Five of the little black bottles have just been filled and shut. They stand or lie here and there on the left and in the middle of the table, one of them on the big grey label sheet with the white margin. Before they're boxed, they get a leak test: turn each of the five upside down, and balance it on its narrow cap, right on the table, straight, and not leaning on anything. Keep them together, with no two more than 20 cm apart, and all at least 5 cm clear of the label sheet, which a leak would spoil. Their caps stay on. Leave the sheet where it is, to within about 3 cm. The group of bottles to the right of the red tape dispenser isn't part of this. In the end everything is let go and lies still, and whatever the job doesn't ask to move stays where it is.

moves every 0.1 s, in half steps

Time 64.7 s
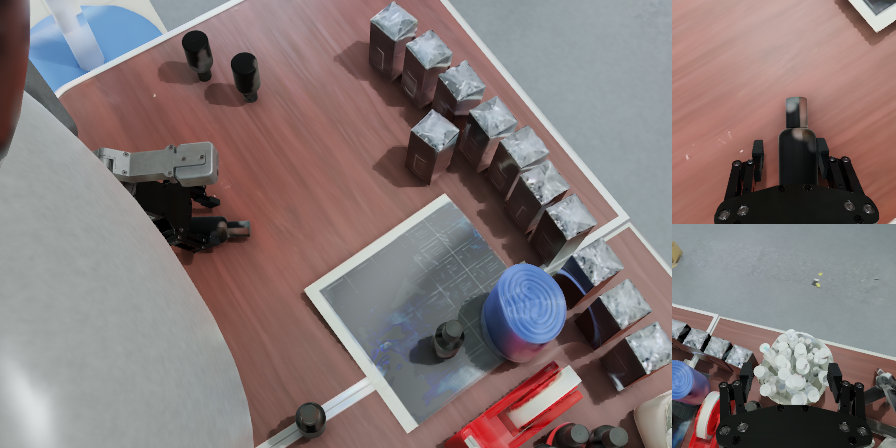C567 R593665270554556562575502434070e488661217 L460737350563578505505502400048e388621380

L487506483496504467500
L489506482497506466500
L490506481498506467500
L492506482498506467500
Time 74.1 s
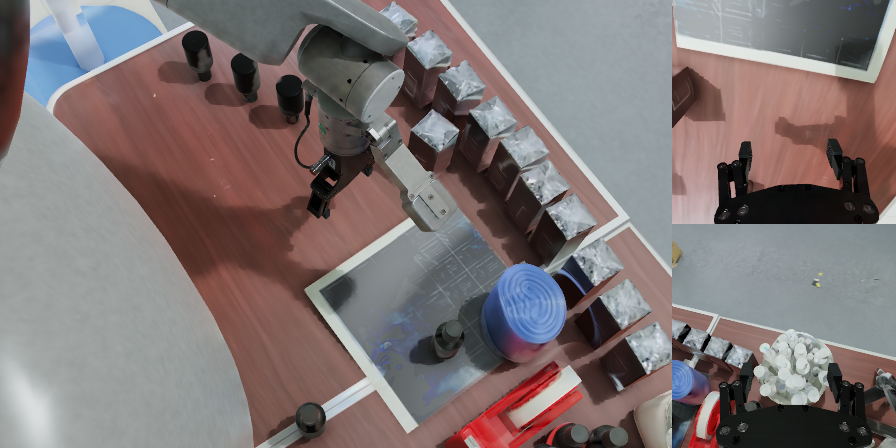C567 R593665270554556562575502434070e488661217 L503718352499600501433500426069e436627383

L528508440486496485500e482546476
L526510423481496485500
L513508452489496491500
L514510451488496489500
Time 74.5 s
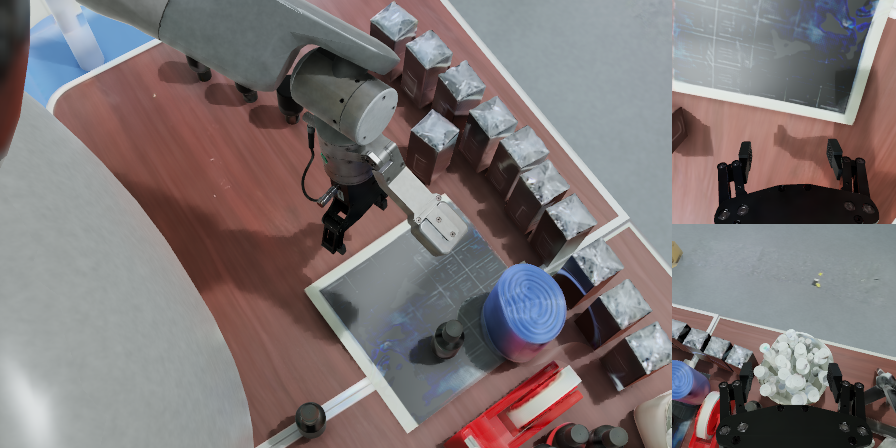C567 R593665270554556562575502434070e488661217 L508720341510599492435500424069e432635378

L528510440484494479500
L516510444486496485500
L512510451484496484500
L521508447479494476500
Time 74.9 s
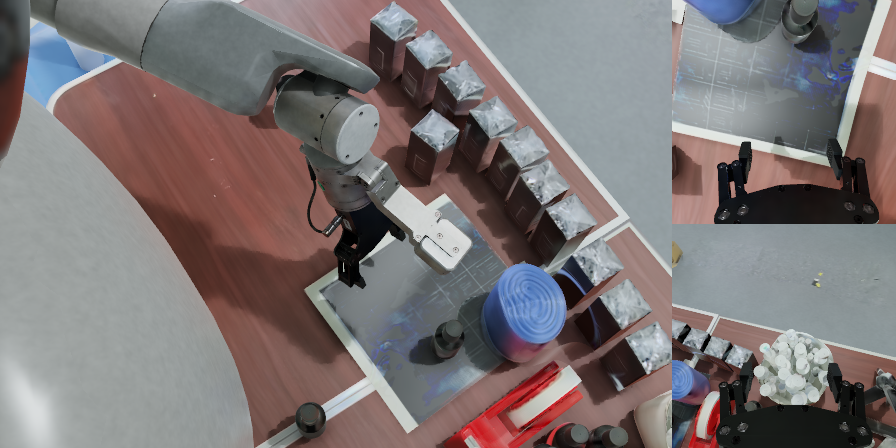C567 R593665270554556562575502434070e488661217 L514721330525595481438501422069e426642373

L514514451479492476500
L510514458479492476500
L508514466480492475500
L506514473480492475500
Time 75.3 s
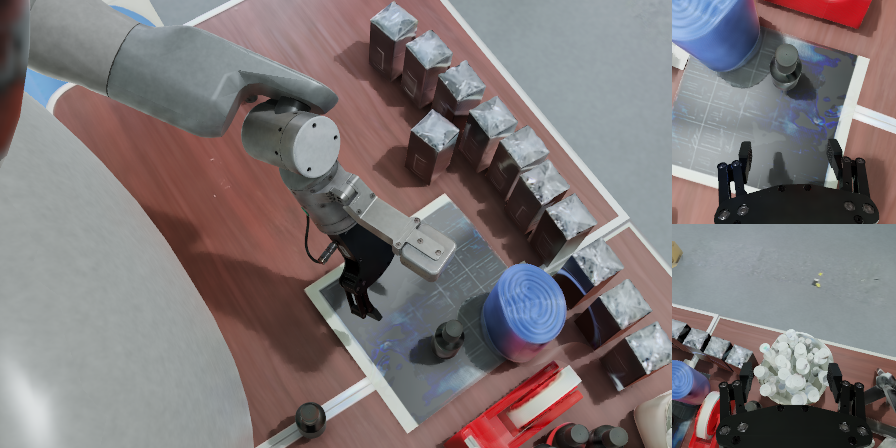C567 R593665270554556562575502434070e488661217 L518723321545584469442501419069e416647368

L503516479481492477500
L503516486482490476500
L502512488483490474500
L500514493482492476500
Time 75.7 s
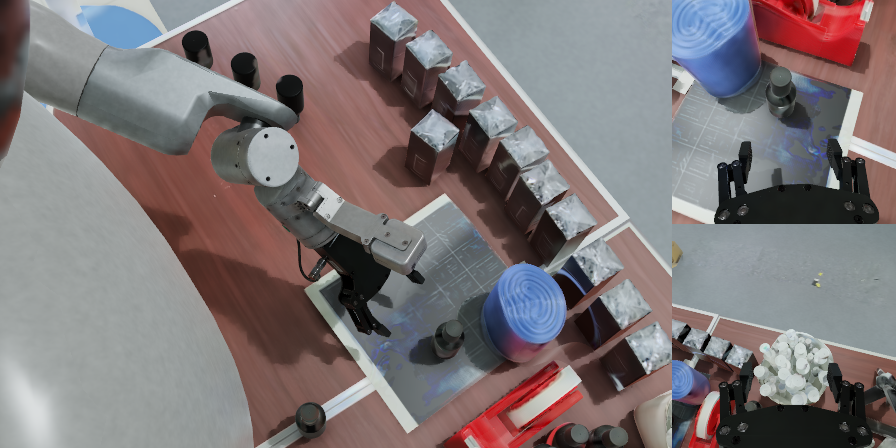C567 R593665270554556562575502434070e488661217 L520724318560570462446501416069e409648365

L503512495482492476500
L504514498484490475500
L506512494484490475500
L505512496484492475500
